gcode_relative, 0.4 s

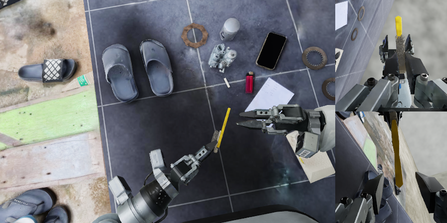R 331 -42 268, 24 96 -16, 39 5 92, 43. L 287 41 277, 48 -87 -11, 36 9 93, 10. Camera 323 139 714, 14 -2 -99, -19 -98 -1

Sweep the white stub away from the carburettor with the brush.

T1 G91 G1 X-0.3 Y3.1 Z0.0 A-0.6 B-0.6 C1.0 S40.2
T2 G91 G1 X0.3 Y0.7 Z-0.8 A0.2 B-0.1 C0.0 S0.0
